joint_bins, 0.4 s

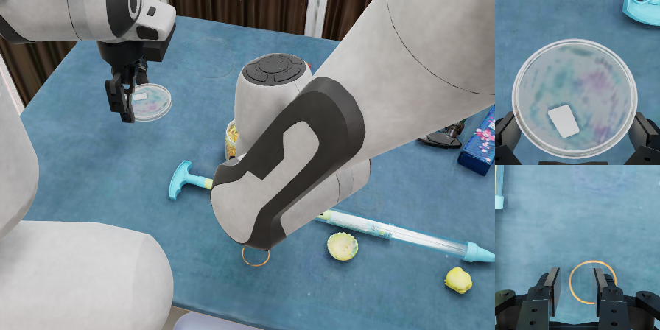R joints 43 16 8 -141 -5 157 90, 296 122 43, -1 -1 -100, -98 -17 1, 26. L joints 17 4 3 -144 0 148 55, 438 412 112, 0 0 -100, -98 -19 0, 82. Camera -111 8 722, 60 21 -77, 33 -94 0

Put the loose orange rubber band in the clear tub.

128 129 128 128 128 128 129 78 128 128 128 128 128 128 128 125
